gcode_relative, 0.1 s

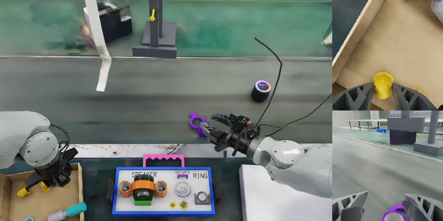R 500 -132 94, 67 70 -24, 71 -71 -7, 45. L 338 304 29, 0 0 -100, -68 73 0, 19. Camera 0 11 855, 58 -1 -81, 0 -100 1

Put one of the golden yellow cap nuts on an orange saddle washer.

T1 G91 G1 X1.4 Y0.1 Z0.5 A-3.8 B0.4 C1.0 S55.0
T2 G91 G1 X0.3 Y-1.4 Z17.3 A0.0 B0.0 C0.0 S0.0
